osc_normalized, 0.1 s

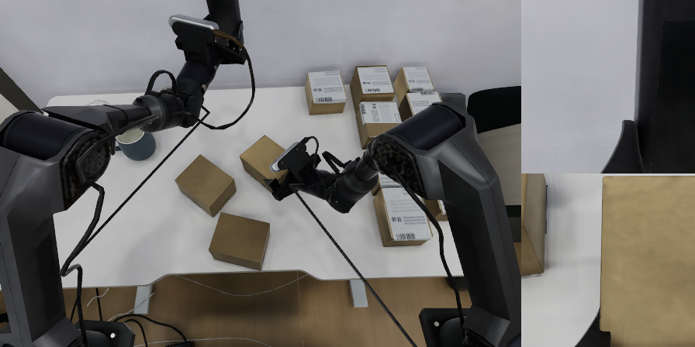R 389 -36 69, 58 52 -62, 69 -72 3, 77. L 584 72 342, 93 -37 8, -37 -93 0, 62. Camera -1 3 770, 48 1 -88, -3 -100 -3

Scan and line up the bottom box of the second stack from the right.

[-0.011, -0.024, 0.039, -0.091, 0.002, 0.054, -0.21, 0.000, 0.000, 0.000, 0.000, 0.000, 0.000, 0.10]
